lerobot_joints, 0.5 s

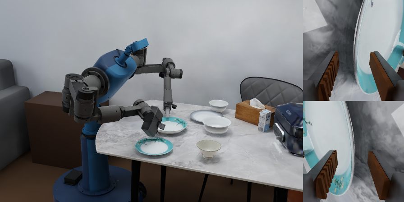R joints 28 42 -104 102 45 57, 472 -99 33, 12 68 -73, -13 -71 -69, 30. L joints -34 41 -114 90 -44 98, 457 92 33, 22 -65 -73, 24 -69 68, 30. Base. Head 0 67. Camera 999 -1646 796, -33 88 -34, 94 35 0
{"right_j1.pos": 28.1, "right_j2.pos": 41.9, "right_j3.pos": -104.5, "right_j4.pos": 102.4, "right_j5.pos": 44.6, "right_j6.pos": 56.8, "right_grip.pos": 45, "left_j1.pos": -33.7, "left_j2.pos": 41.2, "left_j3.pos": -113.8, "left_j4.pos": 90.4, "left_j5.pos": -44.5, "left_j6.pos": 98.1, "left_grip.pos": 44, "forward.pos": 0.0, "left.pos": 0.0, "turn_left.pos": 0.0, "pan.pos": 0.0, "tilt.pos": 67.1}

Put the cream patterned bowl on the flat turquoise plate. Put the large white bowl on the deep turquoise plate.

{"right_j1.pos": 39.2, "right_j2.pos": 36.3, "right_j3.pos": -107.7, "right_j4.pos": 111.6, "right_j5.pos": 51.3, "right_j6.pos": 56.4, "right_grip.pos": 45, "left_j1.pos": -46.5, "left_j2.pos": 35.2, "left_j3.pos": -117.8, "left_j4.pos": 77.6, "left_j5.pos": -50.3, "left_j6.pos": 100.1, "left_grip.pos": 43, "forward.pos": -0.1, "left.pos": 0.0, "turn_left.pos": 0.0, "pan.pos": 0.0, "tilt.pos": 67.0}
